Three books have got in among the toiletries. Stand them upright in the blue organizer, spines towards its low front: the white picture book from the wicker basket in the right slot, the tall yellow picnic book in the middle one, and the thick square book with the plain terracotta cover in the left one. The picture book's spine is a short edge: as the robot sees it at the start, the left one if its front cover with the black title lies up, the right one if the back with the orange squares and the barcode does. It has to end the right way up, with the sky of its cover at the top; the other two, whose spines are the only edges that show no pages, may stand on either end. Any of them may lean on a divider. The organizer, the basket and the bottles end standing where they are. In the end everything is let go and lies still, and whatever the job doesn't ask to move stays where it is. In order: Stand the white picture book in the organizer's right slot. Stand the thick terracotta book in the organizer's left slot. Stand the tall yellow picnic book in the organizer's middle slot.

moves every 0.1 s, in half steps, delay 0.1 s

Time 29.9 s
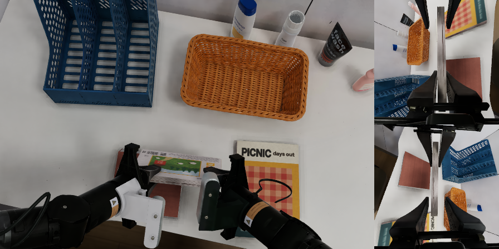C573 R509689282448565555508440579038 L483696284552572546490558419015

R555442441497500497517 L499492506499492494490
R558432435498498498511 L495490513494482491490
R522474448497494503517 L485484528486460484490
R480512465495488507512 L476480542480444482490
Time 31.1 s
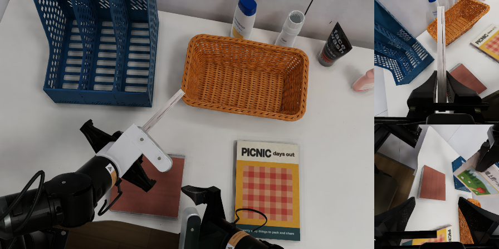C573 R495702268437562547506444582097 L474687300527574561575524438015

R434556486511504506500 L461490545478418472490
R445540489509506506500 L461490545480418474490
R463516498508504507500 L467494536483434479490
R478504501506502507500 L473498526487450486490
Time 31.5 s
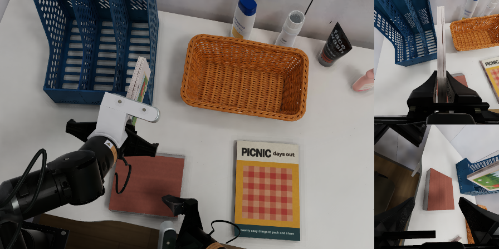C573 R486713265437559550507440580099 L469684308511578561597504477015

R488496503503502505500 L485502515492472493490
R492496502 L491504508496486499490
R494496501 L497506505
R494496501 L497506505
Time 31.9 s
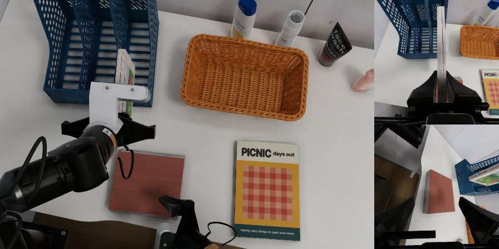C573 R485713265437558552509439579099 L467683310506581559600498493015

R494496501 L497506505
R496498501 L497506505
L498504502
hold
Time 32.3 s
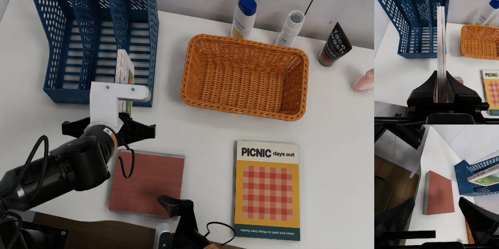C573 R484713265436557552509439578099 L467683310505581558600498494015

hold
hold
hold
L499498516
L499498533
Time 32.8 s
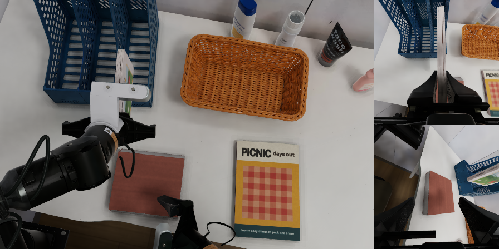C573 R484713265436557552510439578099 L467684310504581558600499494015

L497498572
L501496602
L508496625502506498490
L514498634503506497490
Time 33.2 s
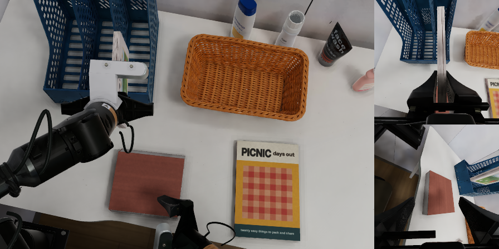C573 R484713265436557552510439578099 L465684323502581558600500497015

L518498639503506497490
L518496639503506495490
L517514619499506496490
L515532599497506495490
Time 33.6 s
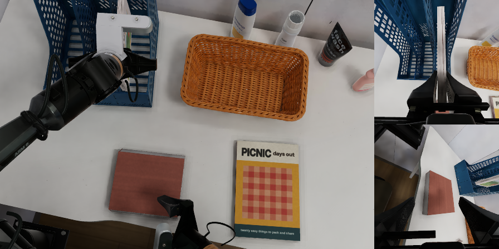C573 R484713265436557552510439578099 L466685346501581558600501496015

L516566564493506495490
L515590540489504494490
L516600525489504494490
L514600519489504494490
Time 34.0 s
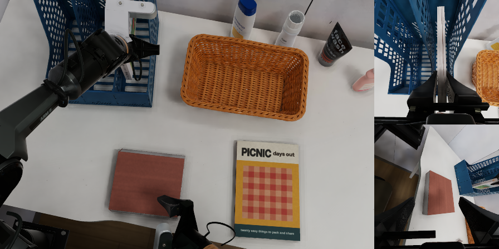C573 R484713265436557552510439578099 L466697356501585553600502495015

L513578514492502493490
L511556506499502494490
L511534502501502494490
L511520502503502493490
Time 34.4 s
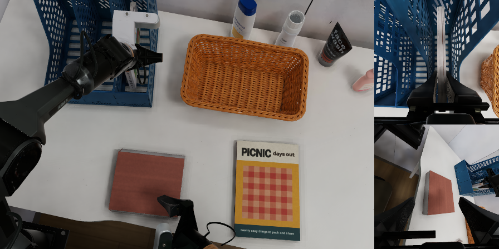C573 R484713265436557552510439578099 L467711357501588548600502495015

L509508504503502493514
L508508500503500493508
L506506499501500496506
L503510493
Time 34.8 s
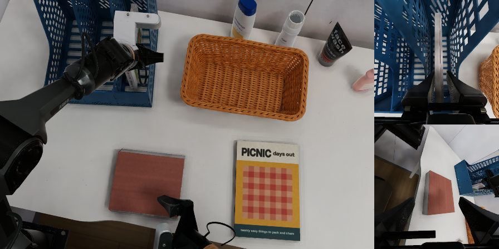C573 R484713265436557552510439578099 L468711359503586550600500494024

L500510492
L500512492
L502510491
L503508493498500498513
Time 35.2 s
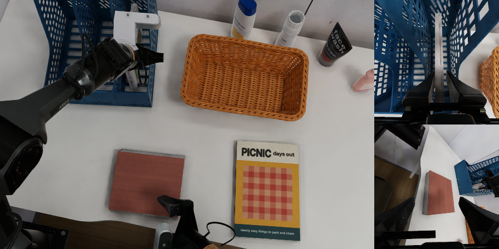C573 R484713265436557552510439578099 L468712359503586550600500494023

L501504496498500498513
L502502498500500498508
hold
hold
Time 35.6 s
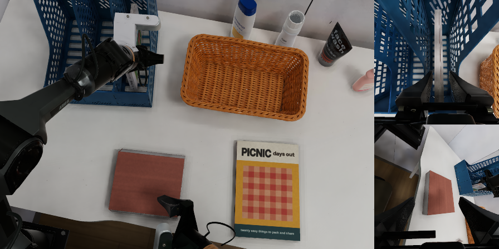C573 R484713265436557552510439578099 L468713358504587550600499494036

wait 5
L499492494
L497484488
L497458476
L496436464
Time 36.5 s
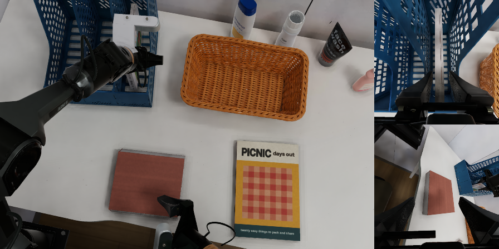C573 R484713265436557552510439578099 L468712357504586550600499494036

L497420446
L498418433
L500434414493500504500
L501452400490500502500
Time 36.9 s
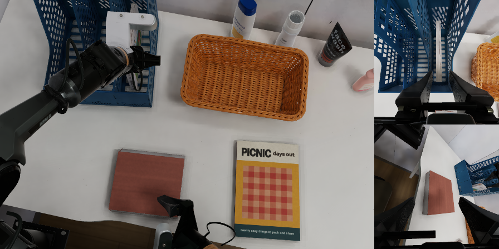C573 R484713265436557552510439578099 L467699350505586551600498494036

L516510392478502503516
L530560391468504503516
L542596391460504504523
L546610388458504505515
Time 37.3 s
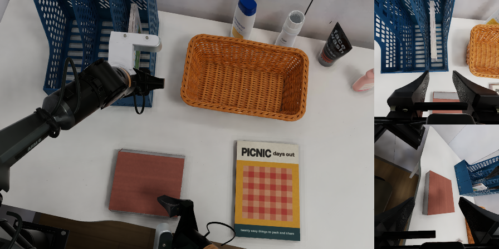C573 R484713265436557552510439578099 L471699333506591542600498491055

L546612388458504505512
L544610388459504507505
L537586412468504505500
L529564435476502503500
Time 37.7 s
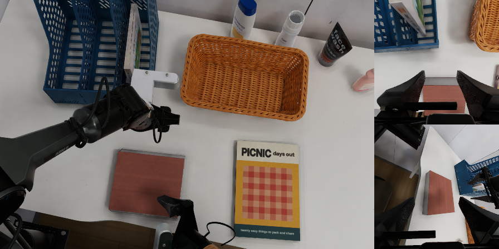C573 R484713265436557552510439578099 L478716315504598521599499489070

L517536464486502501500
L508518480492500502500
L504510489
L503508493
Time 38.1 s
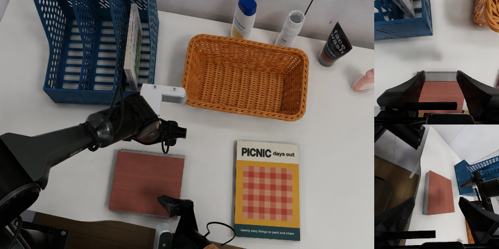C573 R484713265436557552510439578099 L480721310503599513599498489070

L501506494
L501506494
L501504496
L499502496
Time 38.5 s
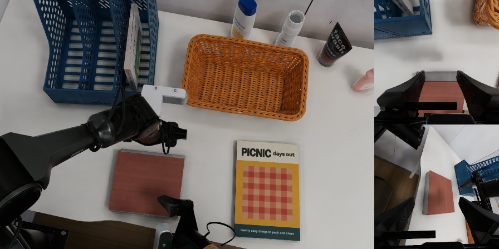C573 R484713265436557552510439578099 L480722309503599513599499488070

hold
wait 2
R498518500 L502516500500502500500
R496536501 L504532501
R492568502 L507558503
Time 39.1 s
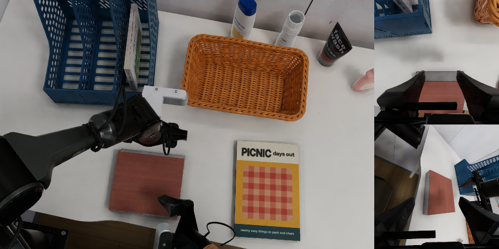C573 R484714265437557553510439578099 L481723309502599512599499488070

R488590501 L509574504502504498500
R490580500 L507564505
R490560500 L503544503
R492528500501496504500 L501520496502502500500
